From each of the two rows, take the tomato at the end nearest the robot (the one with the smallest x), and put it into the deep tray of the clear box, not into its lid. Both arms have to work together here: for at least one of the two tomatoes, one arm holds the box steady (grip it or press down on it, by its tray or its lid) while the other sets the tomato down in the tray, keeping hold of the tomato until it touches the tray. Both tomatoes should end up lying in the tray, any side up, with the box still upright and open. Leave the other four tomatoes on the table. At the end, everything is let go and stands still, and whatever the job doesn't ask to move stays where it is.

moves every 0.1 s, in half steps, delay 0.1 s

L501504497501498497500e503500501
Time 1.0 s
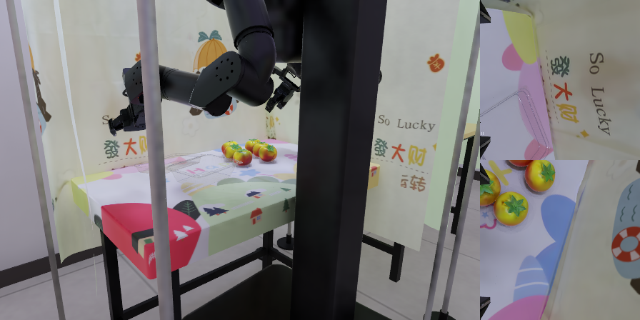C517 R536564634452583526550501587108e605524555 L419563523463559572589500547107e508517433

L508516489500490488500e505500502
L517534477498480476500e512502505
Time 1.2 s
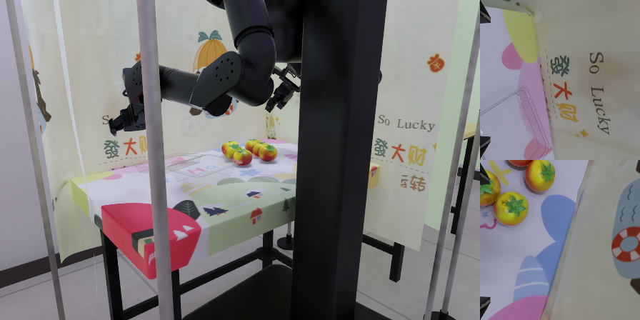C517 R536564634452583526550501587108e605524555 L419562523463559572589499547107e508517433

L534546470495474466500e517502507
L553552467492472461500e522502506
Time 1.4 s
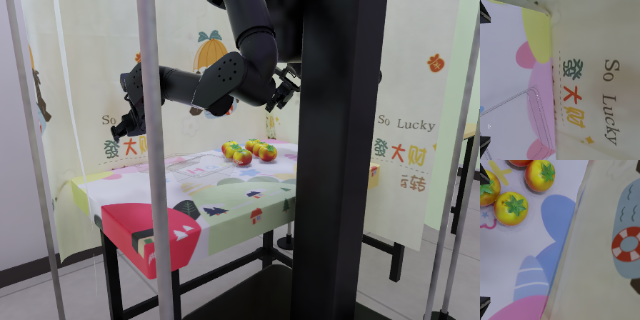C517 R536564634452583526550501587108e605524555 L422568520464564568583489555107e510517434

L573554467490476457500e524500507
L590552469490480456500e525500509
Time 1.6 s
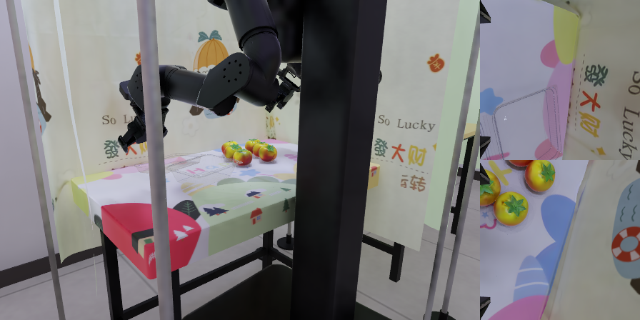C517 R536564634452583526550501587108e605524555 L429574516468572562574478564107e512517435

L601544472488486457500e525500509
L603532476487494459500e521500509
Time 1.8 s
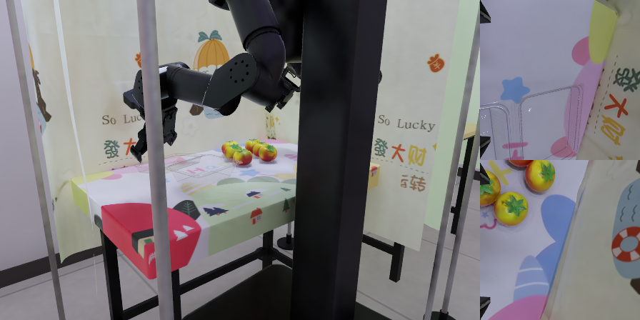C517 R536564634452583526550501587108e605524555 L440579513477579557565469569107e514517436

L592518482489498467500e518500508
L570510487492500477500e515500506
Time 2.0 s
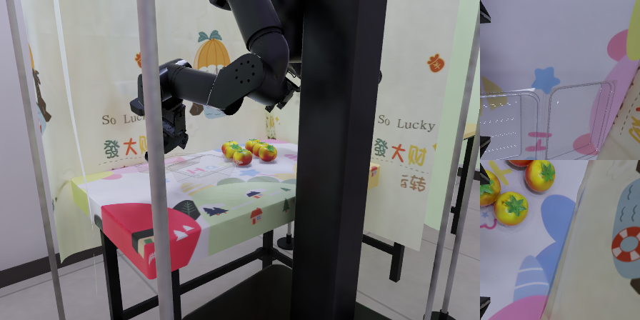C517 R536564634452583526550501587108e605524555 L448582512486583554560464571107e516517436

L544504492497502486500e509500504
L515500494e504500503
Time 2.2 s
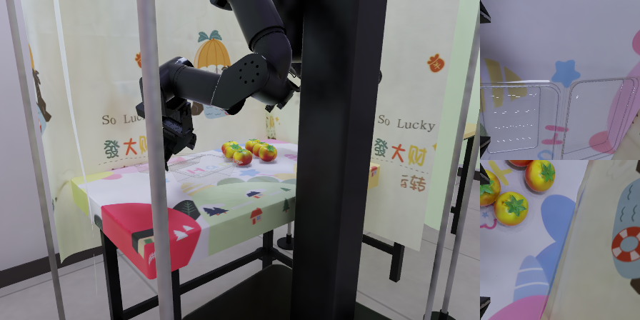C517 R536564634452583526550501587108e605524555 L457583510495586551557460572107e518517437

hold
hold
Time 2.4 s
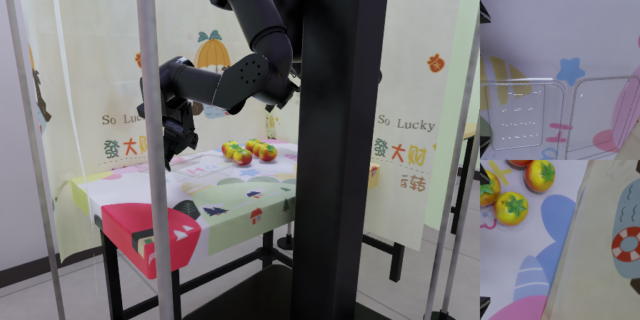C517 R536564634452583526550501587108e605524555 L458583510496586551556460572107e518517437

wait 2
R498504496e501500497
R491518484501496497500e503500489
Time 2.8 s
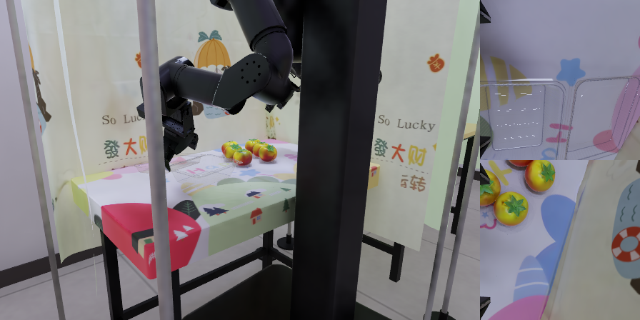C517 R536564634452583527550501587108e605524555 L458583510496586551556460572107e518517437

R480536463503492496500e506498478
R469552444502490495500e511496469
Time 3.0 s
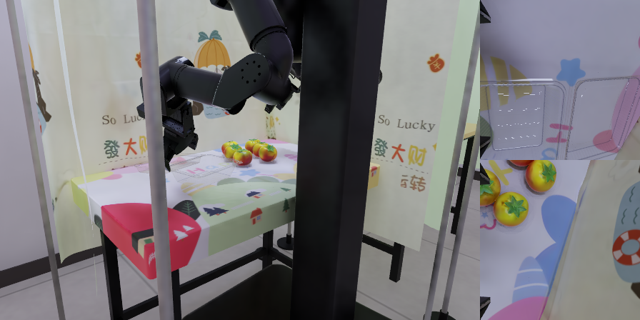C517 R535566633452583527549499587108e605524554 L458583510496586551556460572107e519517437

R463562424500490496500e513494461
R458564409501490497500e516492455
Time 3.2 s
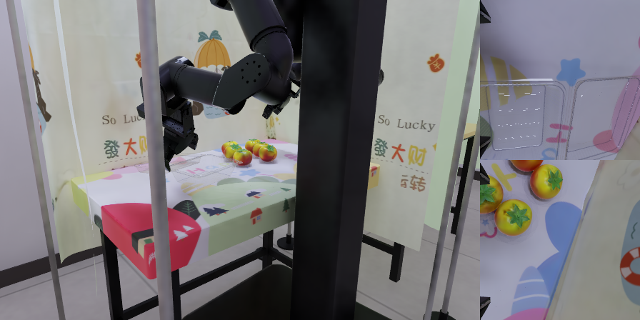C517 R531571627453584527546497589108e606524550 L458583510496586551556460572107e519517437

R455564392500490500500e520488448
R454560382499492503500e519486447
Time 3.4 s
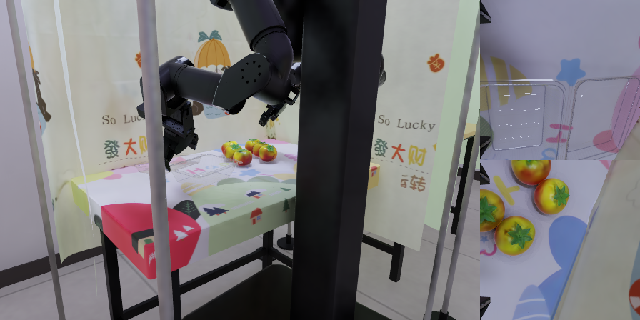C517 R527577619452584527543496590108e608523546 L458583510496586551556460572107e519517437

R457554375499494503500e518484445
R461544373497496504500e517482448
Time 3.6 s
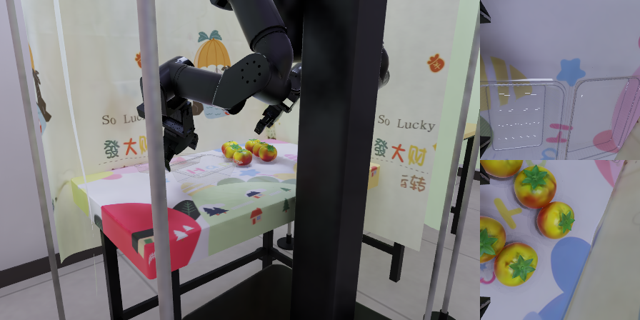C517 R522582607451583527541495591108e610522541 L458583510496586551556460572107e519517437

R465534378494500506500e517482452
R475526391494502506500e516482457
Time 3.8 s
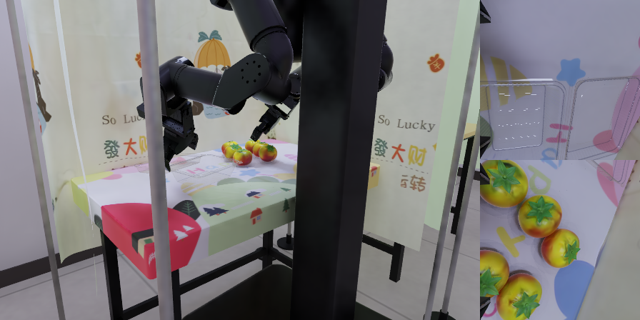C517 R518586595449582527541496591108e611520536 L458583510496586551556460572107e519517437

R482518408496502505500e512482464
R488512427495504503500e510486472
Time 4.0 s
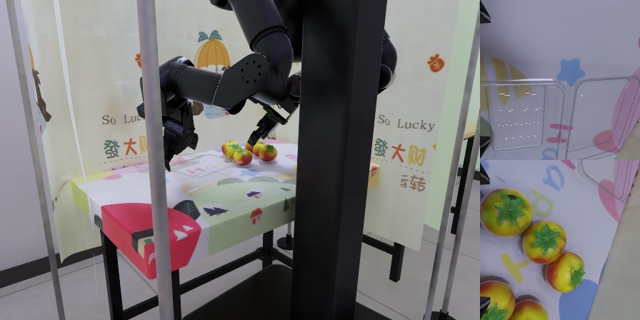C517 R515588586448581527542498591108e613518532 L458583510496586551556460572107e519517437

R493506454e505492484
R497502479e502496492
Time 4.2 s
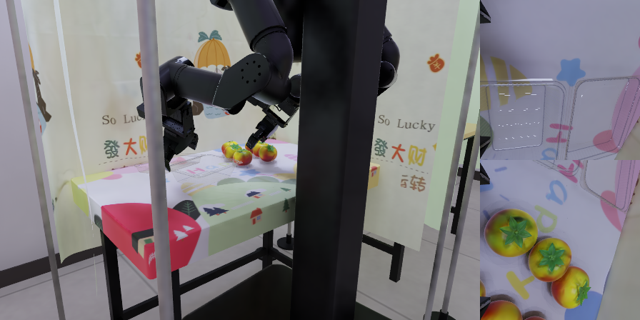C517 R514589580447581526544499590108e613517530 L458583510496586551556460572107e519517437

R501502493
hold
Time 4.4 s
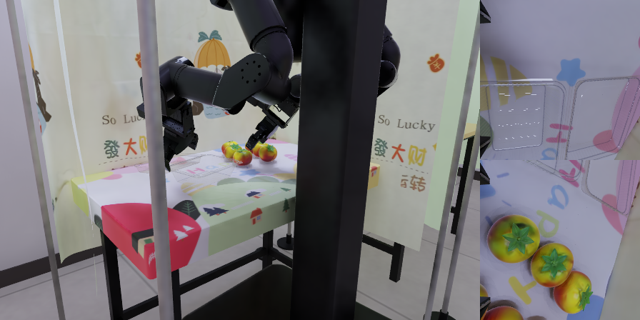C517 R514589578447581526543500590108e614517529 L458583510496586551556460572107e519517437

hold
hold
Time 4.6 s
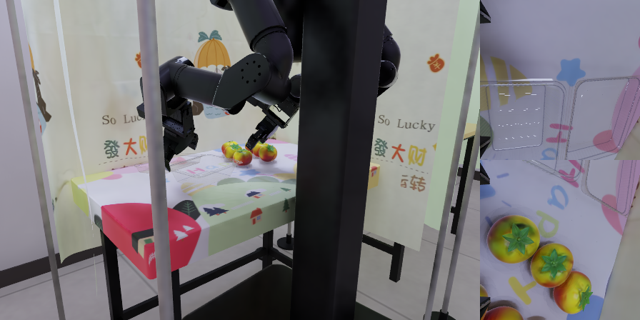C517 R514589578447581526543500590108e613517529 L458583510496586551556460572107e519517437

R491508500500502500494 L498508508500498500494
R482514505500504500494 L497518515500498500494
R475516509500504500487 L496522523500498500487
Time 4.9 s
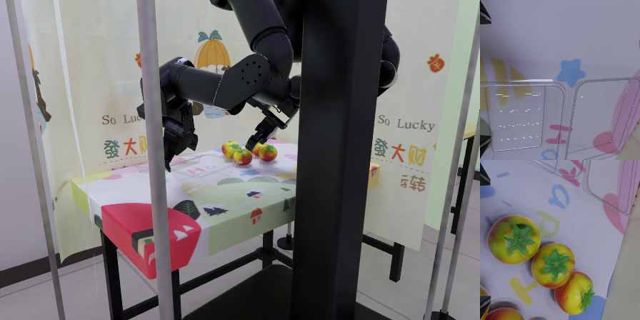C517 R513590578448581526544500590105e612517529 L458584510496586551556460573104e519518438

R475514509501504502490e490516535 L495520521500500500487e476502493
R478516510501502502494e498516547 L497520520500500500487e468498483
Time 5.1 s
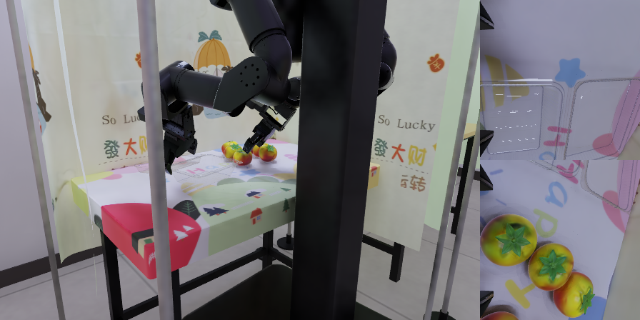C517 R511592579448581527546500589098e610519530 L458586513495586551555460573096e517518438

R483520514 L497528511497500499487
R482520512 L501528515499500498487
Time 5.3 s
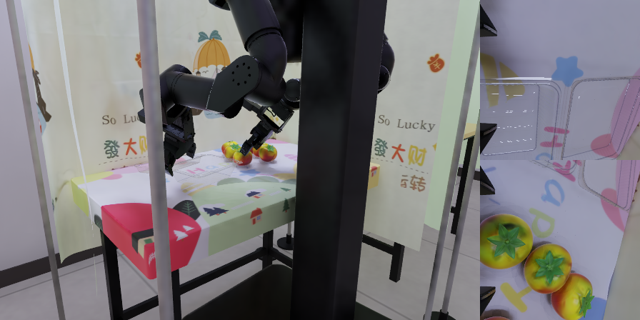C517 R509594579448581527547500588094e610520533 L457588514495586551555460573089e515518437

R481520511 L498526517500500500487e473498488
R480520509e492512543 L498526517500500500487e468496483
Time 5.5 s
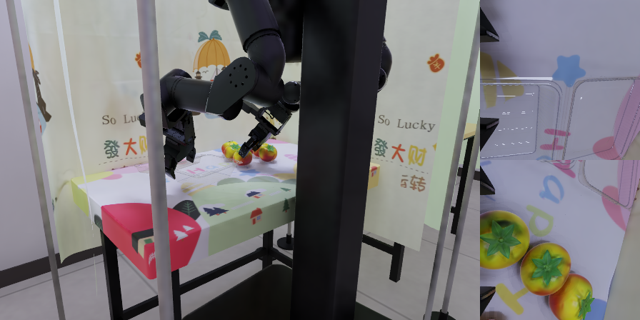C517 R508596581448581528546500589094e609521536 L458591516495586551555460573078e513518437

R479520507e494512551 L499530510498502501487
R484518513 L500524513500502500487
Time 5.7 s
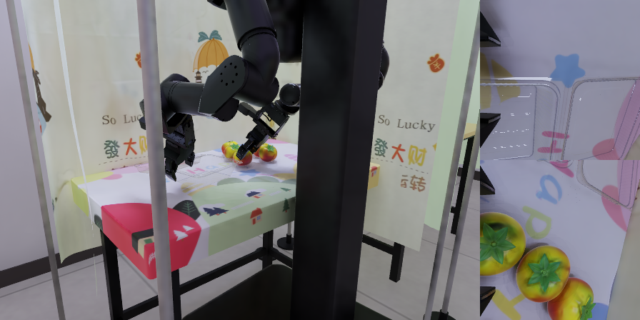C517 R506599581448581527547501588094e608522539 L457594517495586550555460573069e510518436

R489508506500500500494 L500512509500500500487
R496502505500500500494 L497502504500500500487e488498495
